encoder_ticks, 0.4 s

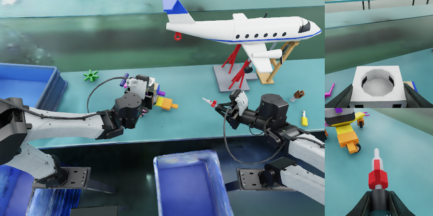R joints 21 54 17 9 -27 -14, 249 -225 127, 58 70 -41, 77 -63 1, 20. L joints -61 97 48 34 -45 -10, 319 67 184, 95 -26 -18, -27 -96 0, 48. Camera -85 -3 714, 49 1 -87, 1 -100 -1
2282,2663,2243,2152,1740,1891,20,1351,3151,2595,2437,1540,1932,48

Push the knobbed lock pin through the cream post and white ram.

2400,2717,2318,2211,1772,1949,8,1351,3151,2595,2437,1540,1932,46
